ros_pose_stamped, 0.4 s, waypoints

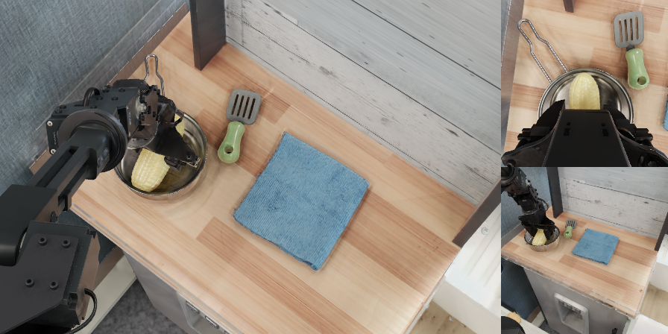R 285 154 31, 23 5 -97, 20 -98 0, 41. Camera 82 -121 766, 31 24 -92, 61 -79 0
pose: {position: {x: 0.2852, y: 0.1540, z: 0.0311}, orientation: {x: -0.988, y: -0.097, z: -0.115, w: 0.011}}
gripper: {position: 0.0415}

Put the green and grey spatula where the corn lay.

pose: {position: {x: 0.2919, y: 0.1455, z: 0.0665}, orientation: {x: -0.989, y: -0.098, z: -0.109, w: 0.010}}
gripper: {position: 0.0425}
